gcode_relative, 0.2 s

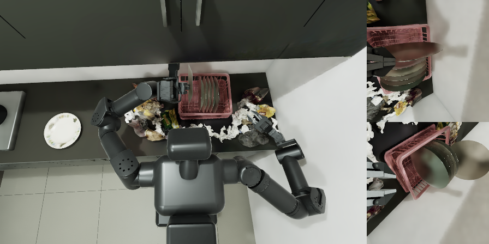R 334 -393 210, 80 49 -34, 59 -66 46, 22. L 450 -15 362, 48 -46 -75, -28 -89 36, 2. Camera -28 18 1238, 30 -1 -95, -3 -100 0

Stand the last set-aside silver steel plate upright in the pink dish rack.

T1 G91 G1 X0.0 Y0.0 Z0.0 A0.0 B0.0 C0.0 S21.8
T2 G91 G1 X0.0 Y-22.7 Z-30.3 A-1.7 B2.8 C0.7 S0.0
